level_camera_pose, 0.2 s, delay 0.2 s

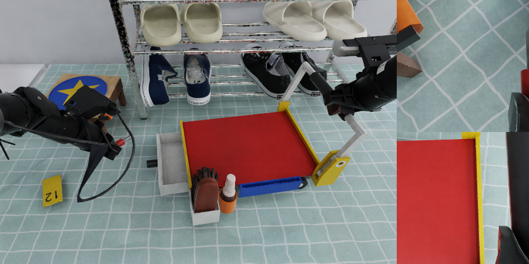R 282 334 385, -7 87 49, 99 0 14, 26. L -205 452 384, 31 87 38, 76 2 -65, 16. Camera 538, -1 72 69, 100 1 0
R570583346493587549599500514026 L449613346531587538576502435016

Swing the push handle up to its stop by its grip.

R570583346493587549599500514025 L468597340532581549587494451000
